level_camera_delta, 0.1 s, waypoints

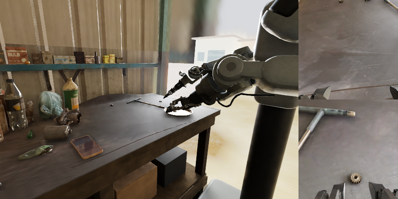R 133 308 1245, -67 69 28, 39 0 92, 37. L 112 211 623, -42 59 69, 86 2 51, 89. Camera 355, 0 26 97, 100 -1 0

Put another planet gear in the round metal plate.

R474516510500500500501
